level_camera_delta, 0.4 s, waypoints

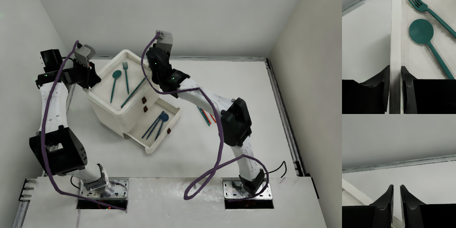R -45 659 673, -4 16 99, 98 18 2, 8. L -295 697 575, 48 51 71, 83 -1 -56, 16. Camera 964, 2 87 50, 100 -2 0

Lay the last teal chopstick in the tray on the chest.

R592594525455474482501 L500500500500500500484
